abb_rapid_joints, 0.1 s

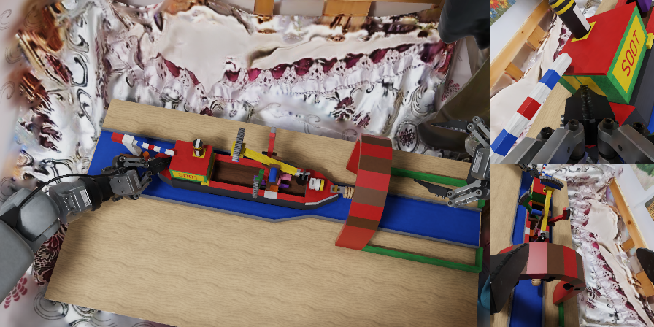R joints 48 4 -74 106 52 -5 -50, 492 -212 470, 46 73 -50, 87 -25 43, 91. L joints 3 -27 61 -75 -38 -33 21, 588 228 203, 56 -74 -36, -79 -34 -51, 0. Camera 106 59 1290, 40 1 -92, 3 -100 0
T_ROB_R: MoveAbsJ [47.9,3.9,-73.9,105.8,52.0,-4.7,-50.5], vmax, fine, tool0;
T_ROB_R: g_MoveTo 90.9;
T_ROB_L: MoveAbsJ [3.4,-27.0,61.1,-74.9,-37.6,-33.1,21.2], vmax, fine, tool0;
T_ROB_L: g_MoveTo 0.0;

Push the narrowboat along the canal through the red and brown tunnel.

T_ROB_R: g_MoveTo 91.2;
T_ROB_L: MoveAbsJ [3.6,-27.4,61.1,-77.6,-36.7,-31.8,19.7], vmax, fine, tool0;
